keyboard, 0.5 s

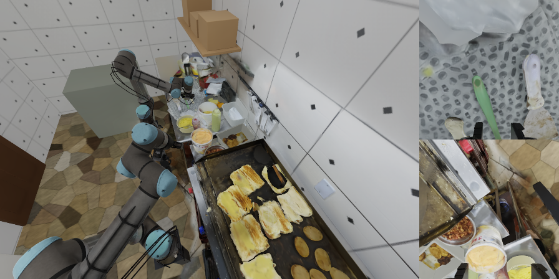R -187 681 508, 11 87 48, -97 0 23, 65. L -227 1021 1344, -19 90 39, -98 -19 -4, 32. Camera 1232, 0 78 63, 100 0 0

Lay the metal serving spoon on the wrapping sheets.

L> a32 r56 s83 k6 e17 l1 x1
